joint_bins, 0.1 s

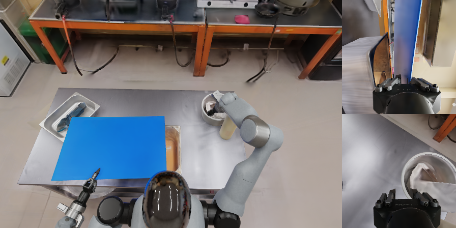R joints -109 -73 38 84 124 -26 -22, 625 -252 205, 37 15 -92, 57 -81 10, 38. L joints 165 -66 -78 -124 -126 31 48, 223 384 235, 95 -32 -2, 1 -1 100, 13. Camera -94 -15 1304, 54 2 -84, 2 -100 0

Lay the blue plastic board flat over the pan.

128 128 128 128 128 128 128 94 128 128 128 128 128 128 128 0
